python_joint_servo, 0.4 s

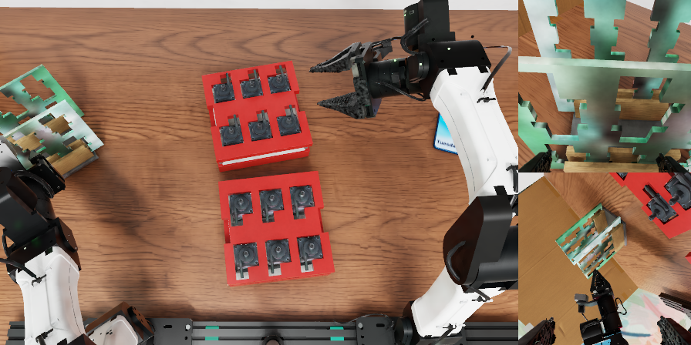R joints 4 108 95 -55 -60 60, 403 -77 258, 13 87 -47, -62 -30 -72, 56. L joints 35 66 28 11 0 -2, 295 452 180, 73 51 -45, 57 -82 1, 53. Camera 31 31 903, 32 0 -95, -1 -100 0
right.servo_j([0.067, 1.877, 1.660, -0.967, -1.052, 1.040])
right.gripper.move(0.056)
left.servo_j([0.606, 1.146, 0.480, 0.192, -0.002, -0.026])
left.gripper.move(0.053)

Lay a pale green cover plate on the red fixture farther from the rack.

right.gripper.move(0.055)
left.servo_j([0.615, 1.273, 0.509, 0.288, 0.001, -0.011])
left.gripper.move(0.052)
